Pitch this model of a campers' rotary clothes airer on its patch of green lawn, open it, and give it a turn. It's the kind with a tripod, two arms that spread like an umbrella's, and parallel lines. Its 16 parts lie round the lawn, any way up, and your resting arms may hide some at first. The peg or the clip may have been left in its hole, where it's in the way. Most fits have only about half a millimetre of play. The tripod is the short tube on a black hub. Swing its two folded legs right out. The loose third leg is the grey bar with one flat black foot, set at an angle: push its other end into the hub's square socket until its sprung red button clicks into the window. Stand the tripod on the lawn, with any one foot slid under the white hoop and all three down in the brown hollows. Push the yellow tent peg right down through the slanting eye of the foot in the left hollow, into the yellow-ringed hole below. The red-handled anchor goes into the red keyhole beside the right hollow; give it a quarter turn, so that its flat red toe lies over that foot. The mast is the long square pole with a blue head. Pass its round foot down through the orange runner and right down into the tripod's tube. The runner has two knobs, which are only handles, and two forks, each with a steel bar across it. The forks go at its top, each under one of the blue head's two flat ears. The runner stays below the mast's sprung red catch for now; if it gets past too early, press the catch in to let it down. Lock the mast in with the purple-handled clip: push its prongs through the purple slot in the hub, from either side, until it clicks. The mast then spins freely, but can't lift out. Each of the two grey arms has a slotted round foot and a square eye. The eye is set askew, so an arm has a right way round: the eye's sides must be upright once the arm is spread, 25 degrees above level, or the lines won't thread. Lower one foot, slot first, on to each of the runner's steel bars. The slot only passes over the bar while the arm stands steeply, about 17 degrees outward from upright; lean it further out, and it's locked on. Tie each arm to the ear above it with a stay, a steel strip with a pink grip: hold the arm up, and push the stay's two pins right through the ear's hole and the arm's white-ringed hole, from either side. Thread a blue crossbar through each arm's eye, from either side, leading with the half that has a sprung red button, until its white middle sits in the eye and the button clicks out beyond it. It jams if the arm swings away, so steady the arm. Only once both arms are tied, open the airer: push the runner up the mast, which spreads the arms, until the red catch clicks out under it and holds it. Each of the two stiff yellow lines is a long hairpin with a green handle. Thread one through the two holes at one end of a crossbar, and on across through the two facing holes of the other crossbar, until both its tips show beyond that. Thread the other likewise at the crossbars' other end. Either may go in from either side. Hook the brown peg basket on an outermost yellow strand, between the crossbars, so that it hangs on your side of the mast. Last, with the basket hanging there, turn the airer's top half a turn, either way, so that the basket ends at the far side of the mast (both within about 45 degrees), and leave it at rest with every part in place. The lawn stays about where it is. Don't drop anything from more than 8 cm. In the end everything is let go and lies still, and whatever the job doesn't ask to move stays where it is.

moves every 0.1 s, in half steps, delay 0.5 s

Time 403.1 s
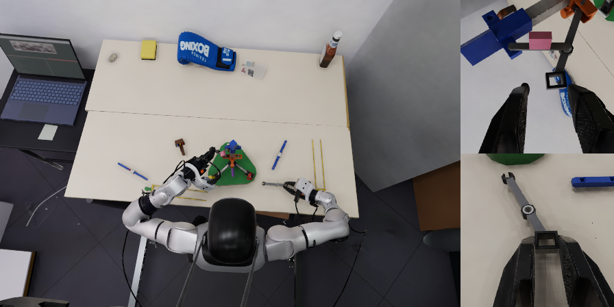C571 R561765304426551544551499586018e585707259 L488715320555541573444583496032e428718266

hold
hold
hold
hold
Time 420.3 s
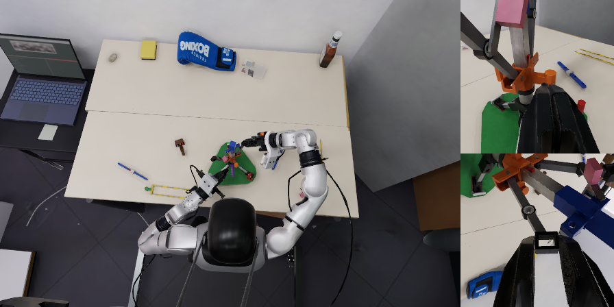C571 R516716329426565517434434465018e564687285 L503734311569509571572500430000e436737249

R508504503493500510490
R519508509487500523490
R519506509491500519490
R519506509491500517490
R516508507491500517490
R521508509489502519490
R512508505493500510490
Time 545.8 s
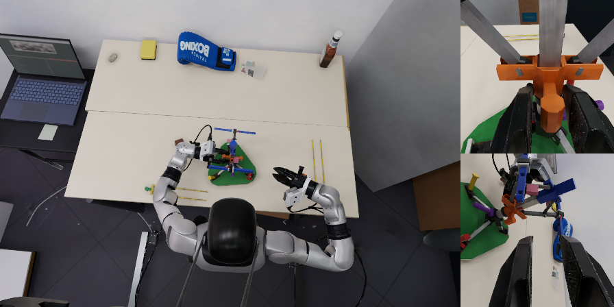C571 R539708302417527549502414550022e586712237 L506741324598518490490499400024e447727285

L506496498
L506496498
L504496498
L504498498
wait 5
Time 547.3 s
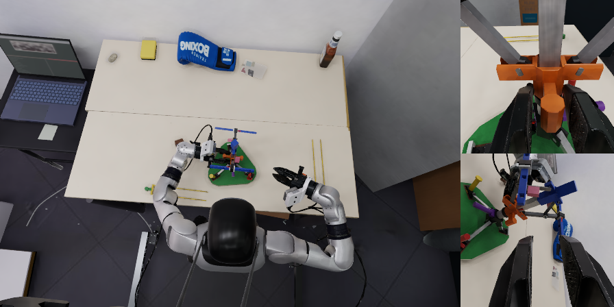C571 R539708302417527549502414550022e586712237 L507741324598518491491499400024e447727285

L500464502
L498458506
L500452506506498496490
L500442508506498494490
L500434508507500492490
L500426508509500487490
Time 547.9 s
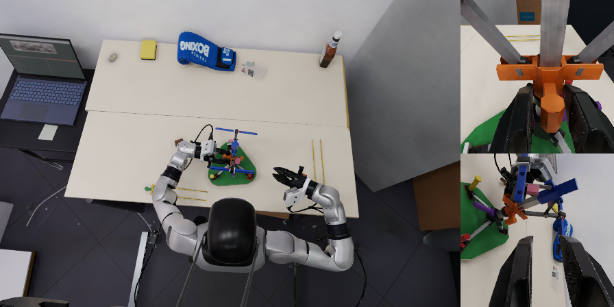C571 R539708302417527549502414550022e586712237 L506740323597520489490496401024e447726285

L500418508513502485490
L500420508517502483490
L502422508519502483490
L504422508521504481490
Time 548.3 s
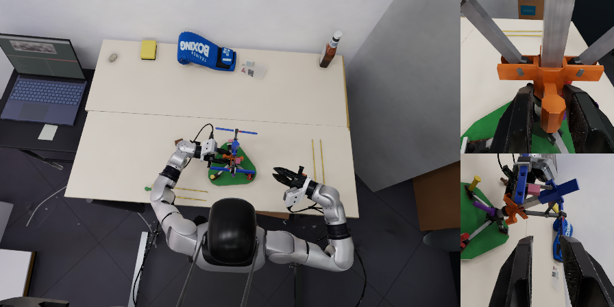C571 R539708302417527549502414550022e586712237 L506739323597524490492492401024e445725285

L504424508521504481490
L505424510521504479490
L505424510521504479490
L505424510521504481490
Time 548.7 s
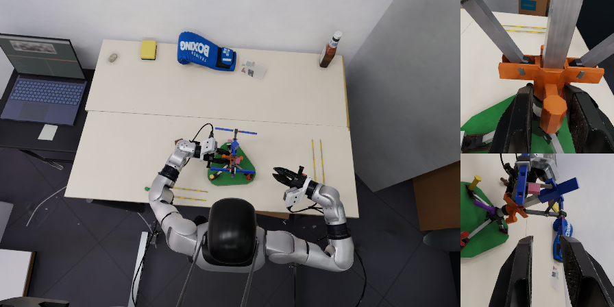C571 R539708302417527549502414550022e586712237 L506739323596526490493488401024e445724285

L505424510521504481490
L503450510515500489490
L500472508510498493490
L500472508510498493490
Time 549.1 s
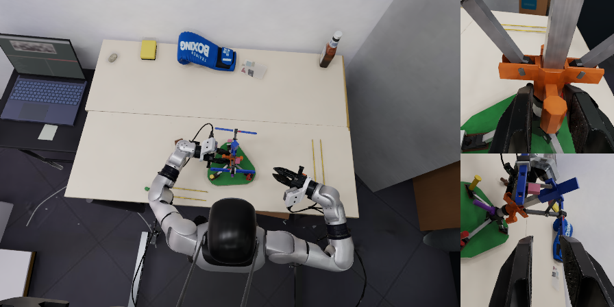C571 R539708302417527549502414550022e586712237 L506739323596526490493488401024e444723285

L501472510510498493490
L500472508510498493490
L500472508508498494490
L501472510510498493490
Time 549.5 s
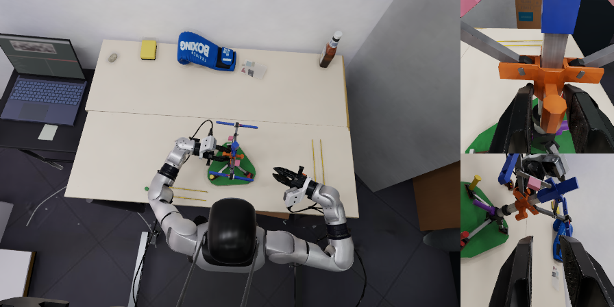C571 R539708302417527549502414550022e586712237 L506732323597521488489494401024e445722286

L501474510510498493490
L501474510508498494490
L500474508508498494490
L500474508510496493490
L500474508510496493490
L500478506506498496490
L500484504502500498490
L500484504
L500482504
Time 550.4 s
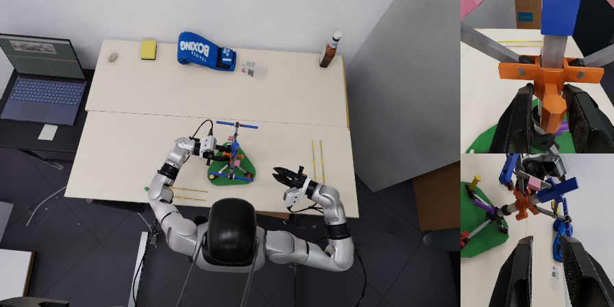C571 R539708302417527549502414550022e586712237 L506732323597521488489495401024e445722286

L500480502502500498490
L500482502
L500482502
L500486504
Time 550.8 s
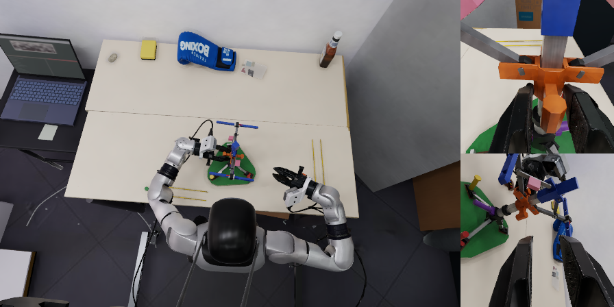C571 R539708302417527549502414550022e586712237 L506732323597521488489494401024e444722286

L500486504
L500486504
L500486504
L500486504
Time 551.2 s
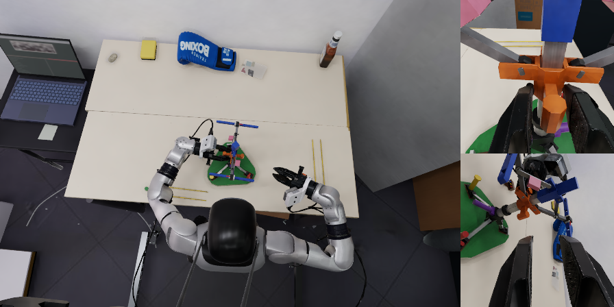C571 R539708302417527549502414550022e586712237 L506731323597521488489493401024e444721286

L500486504
L500486504
L498488504
L498490504
L500492502
L498494502
L498494502
L498494502
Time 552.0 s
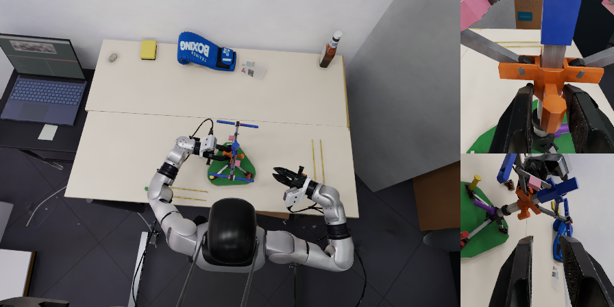C571 R539708302417527549502414550022e586712237 L507730323597521488489494401024e444721286

L498496502
L498496502
L498494502
L498496502
L498496502
L498496504
L498496502
L500498500502482500490
L500500498502466500490
L502498496502458500490
L500496498502456500490
L500496498502456500490
L498496498502454500490
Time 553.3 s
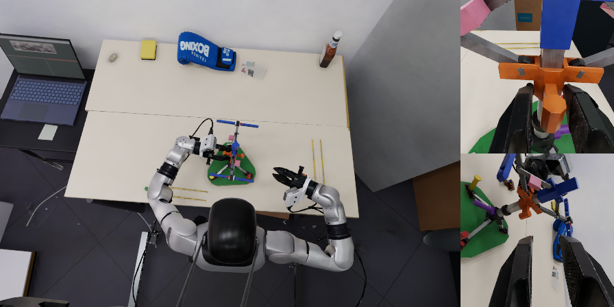C571 R539708302417527549502414550022e586712237 L507730323597521490491495401024e443721285

L498496498502454502490
L498496498504456502490
L498496498504456502490
L496496500504454502490
